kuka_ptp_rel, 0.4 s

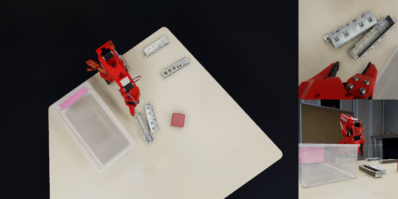R joints -1 -32 65 40 -49, 164 -6 65, 30 1 -95, 62 -76 19, 47. Camera 378 -87 1436, -15 10 -98, 56 83 0

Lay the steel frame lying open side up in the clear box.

PTP_REL {A1 0.40, A2 13.73, A3 -11.22, A4 2.20, A5 -13.91}
GRIP(46.0)
